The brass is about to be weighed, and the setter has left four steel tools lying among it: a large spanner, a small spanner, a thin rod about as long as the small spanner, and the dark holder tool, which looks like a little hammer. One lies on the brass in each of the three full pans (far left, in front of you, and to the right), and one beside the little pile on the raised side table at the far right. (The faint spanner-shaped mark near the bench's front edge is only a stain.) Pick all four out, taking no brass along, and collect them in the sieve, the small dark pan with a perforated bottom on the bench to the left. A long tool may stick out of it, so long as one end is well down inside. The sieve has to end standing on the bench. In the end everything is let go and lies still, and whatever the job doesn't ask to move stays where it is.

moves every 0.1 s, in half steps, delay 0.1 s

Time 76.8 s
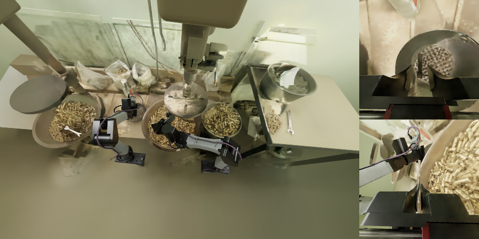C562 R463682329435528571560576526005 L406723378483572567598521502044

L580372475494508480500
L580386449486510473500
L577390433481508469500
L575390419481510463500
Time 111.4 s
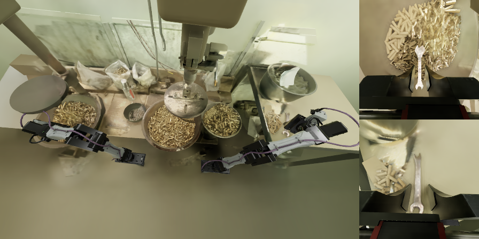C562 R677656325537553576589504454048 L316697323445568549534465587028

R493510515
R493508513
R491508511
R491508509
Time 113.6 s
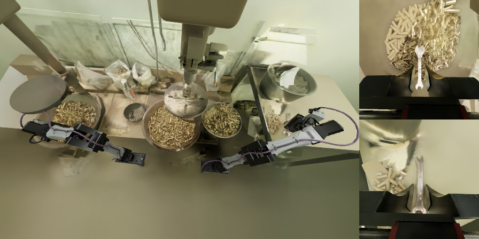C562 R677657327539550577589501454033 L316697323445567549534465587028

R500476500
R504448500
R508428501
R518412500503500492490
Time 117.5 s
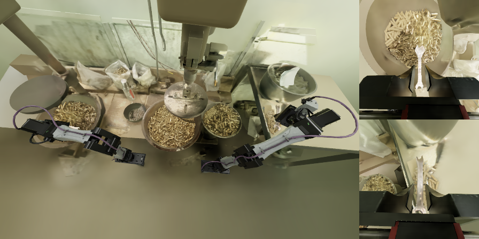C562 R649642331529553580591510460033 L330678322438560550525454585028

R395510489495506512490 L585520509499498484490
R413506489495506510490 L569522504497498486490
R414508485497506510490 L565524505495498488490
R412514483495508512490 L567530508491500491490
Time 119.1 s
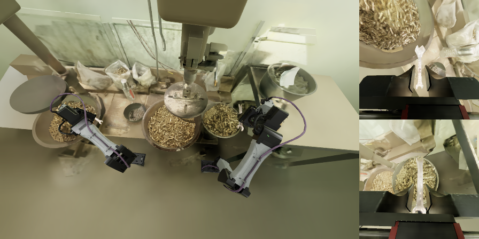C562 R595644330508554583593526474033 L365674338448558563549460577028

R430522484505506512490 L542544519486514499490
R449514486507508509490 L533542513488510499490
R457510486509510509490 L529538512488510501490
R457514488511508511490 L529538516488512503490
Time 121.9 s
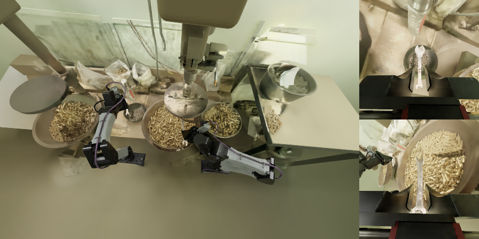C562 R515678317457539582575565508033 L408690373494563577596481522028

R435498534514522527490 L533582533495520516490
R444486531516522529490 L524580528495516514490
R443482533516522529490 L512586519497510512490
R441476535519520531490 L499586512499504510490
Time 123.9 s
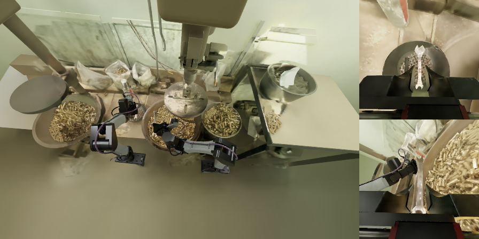C562 R468684333455512588559579519033 L415719380502563578599488507028

R501468514507514513490 L493542487492496503490
R507468511505514514490 L493538485492496503490
R511468509505514512490 L493534487494496504490
R511470509505514512490 L493534485494496504490
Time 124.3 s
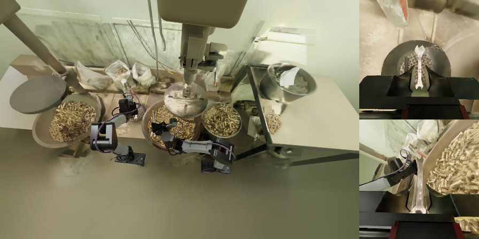C562 R466683333455510589558579521033 L415720380502563578599488508028

R513472509505514512490 L493534485494496504490
R513472509503514512490 L493530485492496503490
R511476507503514510490 L495518492
R508482505503510508490 L496506498
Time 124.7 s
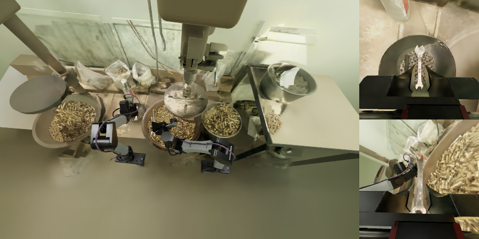C562 R467682334457508590557580520033 L415724378500565576599489509028

R504490502501506506490
R502498498
R500502496
R500504496
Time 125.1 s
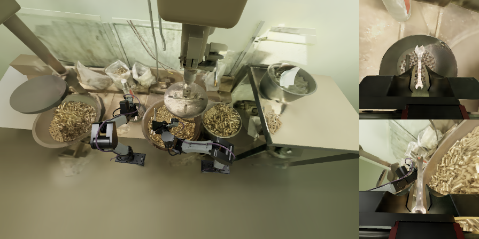C562 R467679335461506592555581519033 L414724379499565576599490510028

R498504498
R500504498
R500504498
hold
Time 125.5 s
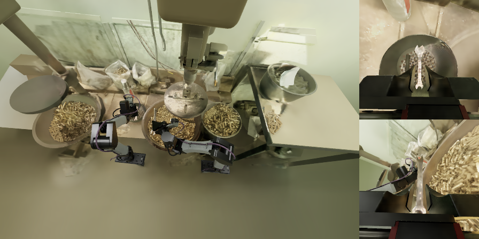C562 R467679335461506592555582518033 L414724378499565576599490510028

hold
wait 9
L502500500500502500517
L502500500500502500517
L500500500500500500515
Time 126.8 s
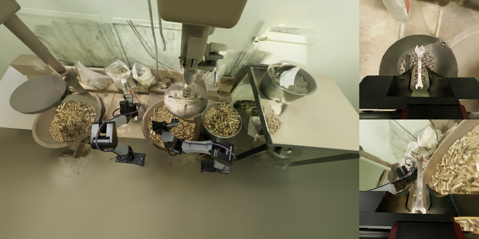C562 R467679335461506592555582518033 L414725378499565576599490510036

hold
hold
hold
hold
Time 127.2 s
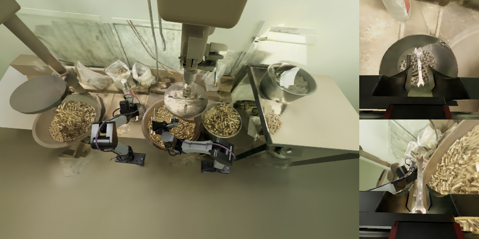C562 R467680335461506592555582518033 L414725378499565576599490510044

L502474502
L502448504
L506410503498502498500
L513372507500504496500
L524354502499506492500
L535364485491508489500
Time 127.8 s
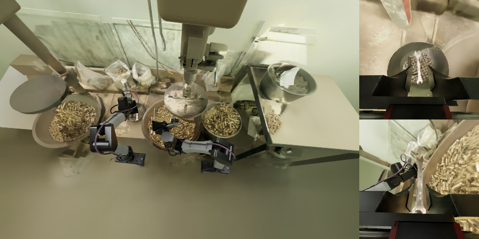C562 R467680335461506592555582518033 L414713381499564577599490509044

L553382463483510485500
L564390450476512480500
L581390437474514476500
L588388428474516472500
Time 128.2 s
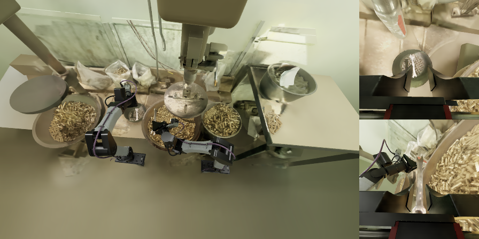C562 R467680335461506592555581518033 L420693382506566575599487504044

L603394417471518468500
L611400406469518466500
L604422405469516466500
L595442408469514470500
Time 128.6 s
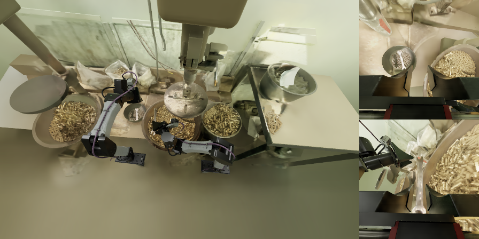C562 R467680335461506592555581518033 L435676376521570569597475496044

L583460411470512472500
L560470427476508478500
L560474429478508480500
L566480426480508480500
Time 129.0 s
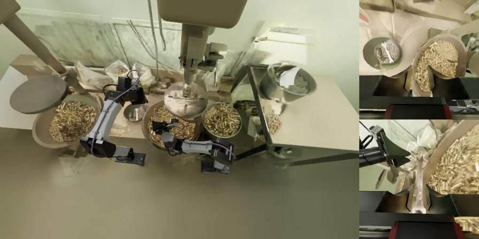C562 R467680335461506592555581518033 L447671367533573560593465492044

L579476419480510476500
L560472431486506479500
L544484422486506481500
L535498413485506485500
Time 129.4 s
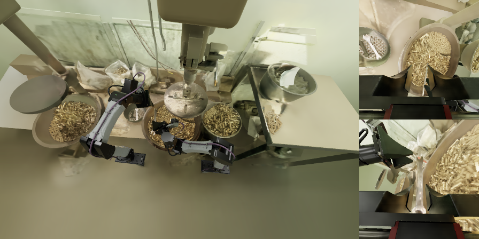C562 R467680335461506592555581518033 L457670360541575552590458490044

L536512403483510487500
L533520415485510489500
L526522432485506491500
L522520448489504491500
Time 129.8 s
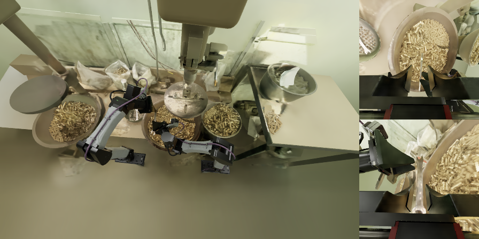C562 R467680335461506592555581518033 L462674350546576546588454487044

L521512460493502491500
L516500471497502490500
L516494481499502490500
L515492487501500492500
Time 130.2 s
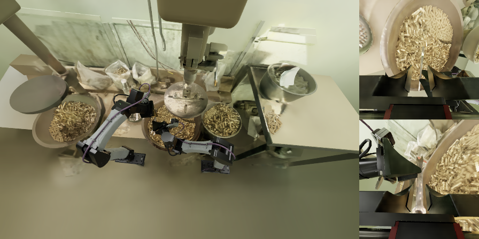C562 R467680335461506592555581518033 L464679345547578542588454488044

L517498487499500492500
L517500489499500492500
L515500491499500492500
L513500493501500494500
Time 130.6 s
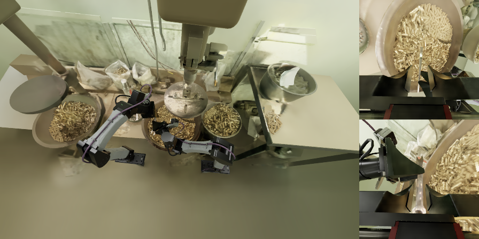C562 R467680335461506592555581518033 L466680345548578541587453488044

L509496491501500494500
L507492491
L503490492
L503488490
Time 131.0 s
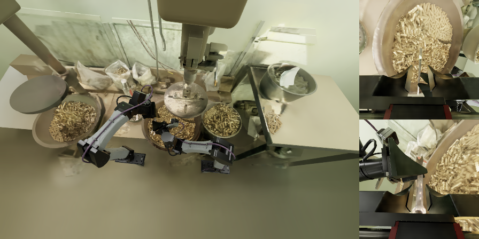C562 R467680335461506592555581518033 L467681345549577541587452487044

L503490490
L503490490
L501490490
L501490492
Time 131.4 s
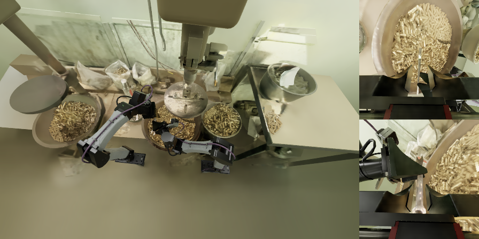C562 R467680335461506592555581518033 L467681345549577541586451487044

L501494494
L502500496
hold
hold
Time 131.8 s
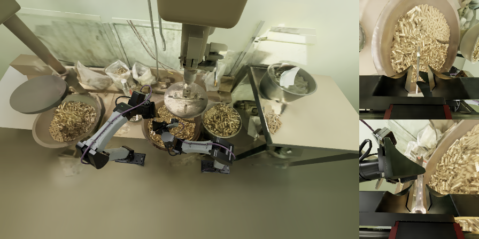C562 R467680335461506592555581518033 L467680344550576542586450488044

hold
L496504498498500500460
L492506499498500500460
L492506499498500500474
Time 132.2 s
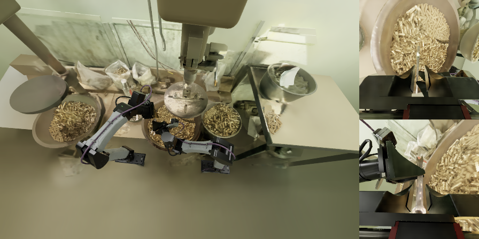C562 R468680335461506592555582518033 L467680344550576542586451488017

R496500500 L500500496498502498494
L502500496498502498494
L501500494498502498494
L502500496
L502500496
L502500496
L502500496
L502500496
L502500496
L502498496
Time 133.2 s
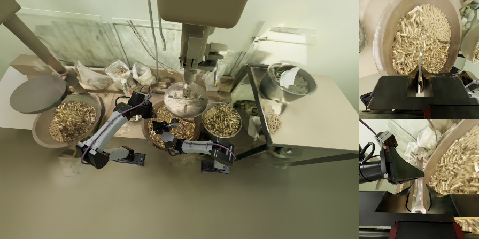C562 R468680335461506592555582518033 L467681344549576542586451488007

L502500496
L502500496
L502498496
L502498496
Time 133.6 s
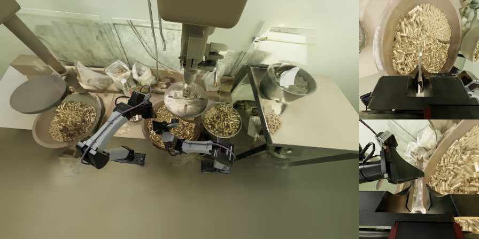C562 R468680335461506592555582518033 L467681344549576542586451488006

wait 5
R498500498500500498518
R498500500500500498518
R498500500500500498516
R506508501 L499498506
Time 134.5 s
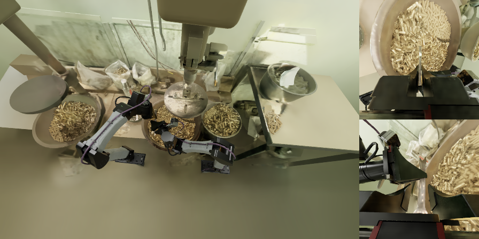C562 R466678334459505591554582519049 L467681343551576540585449488006

R510512503500506496500 L497498510
R510512503500506496500 L497498510504498502495
R510512503 L497498510504498502495
R518510480 L497498510
R527510458 L497498510
R537508439 L491484507504498504495
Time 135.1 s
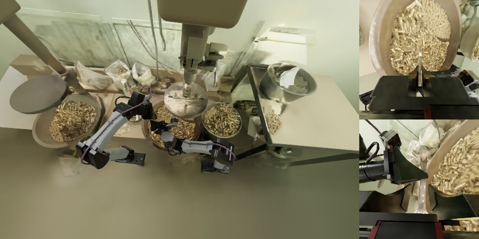C562 R466679333459506591554582520049 L467681343551576539585449488006

R544502432 L484470503504496504495
R539500459500508500500 L472454504505496508495
R531504485500508500500 L466446505507496509495
R524512502498508498500 L460452507505494512495
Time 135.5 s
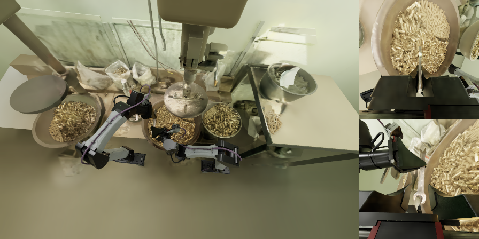C562 R469677323457505590554582521049 L466677343550576540586450488006

R520516504498508498500 L466476503501496512495
R520516504498506498500 L468488505499496514495
R518514504498506498500 L469494509499496514495
R516510503 L469494515501494514495
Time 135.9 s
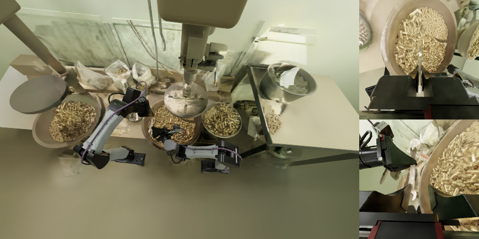C562 R470678323458505591555581520050 L463672342547577543587452489006

R510500503 L469494519501494514495
R506498501 L471496518501494514495
L472494520499496514495
R500506500 L471494518501496514495
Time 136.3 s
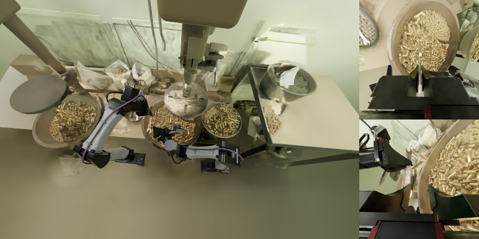C562 R472678323460505591554582519050 L460670344543578544589456491006

R500506500 L477496516501496512495
R500504500 L481500512501498510495
L485502509499498508495
L487502511501498508495
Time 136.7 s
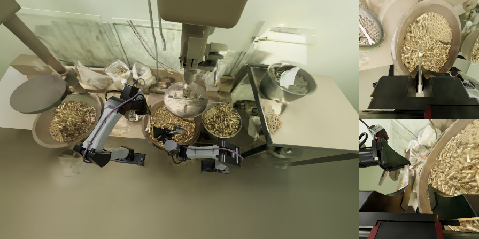C562 R472679323460506591555582519050 L458670344541580545590458492006

L489500511501498508495
L489500511501498506495
L491500509
L493502507
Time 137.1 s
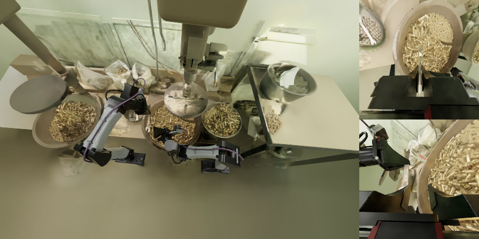C562 R472679323460506591555582519050 L457669345539580545591460492006

L496502502
hold
hold
hold
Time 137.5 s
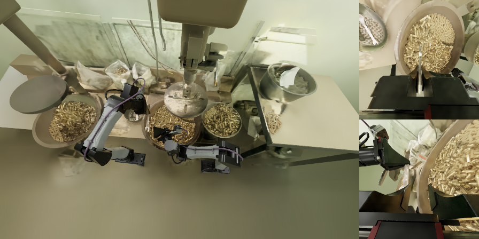C562 R472679323460506591555582519050 L457670346538581545592461492006

L478496520501494512495
L453492538502488524495
L455494536502488524495
L447504541502488528495
L441514541499488534495
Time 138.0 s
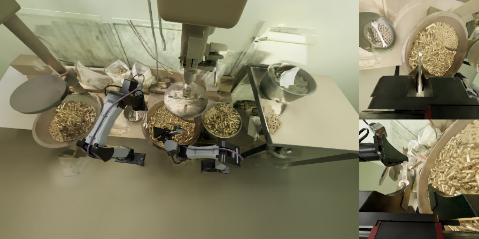C562 R472679323460506591555582519050 L452668351529583548595469496006

L445514541499488530495
L440518547501486534495
L436520550501486536495
L442516547501486534495
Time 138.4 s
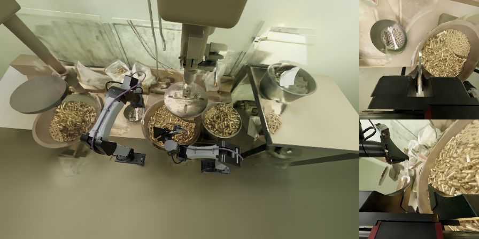C562 R472679323460506591555582519050 L445670359514586549598482502006

L438520553501486536495
L434524556503484538495
L438522551503486534495
L437522560505484536495
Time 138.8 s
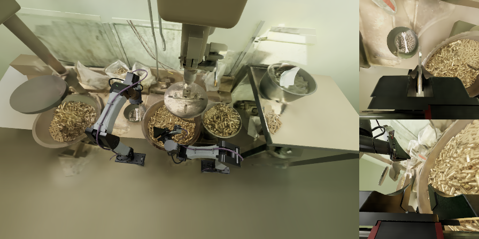C562 R472679323460506591555582519050 L437673366497587549600498509006

L438520571509484537495
L444516569511486535495
L440522571511486537495
L436524572511484539495
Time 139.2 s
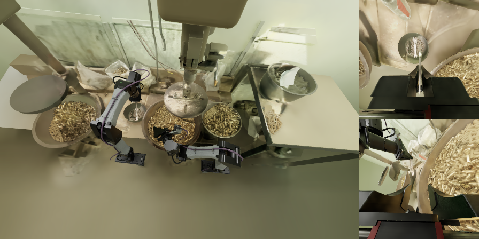C562 R472679323460506591555582519050 L429678374480586547598514516006

L439520567511484537495
L439528567511484539495
L439534567512484541495
L441534561511484539495
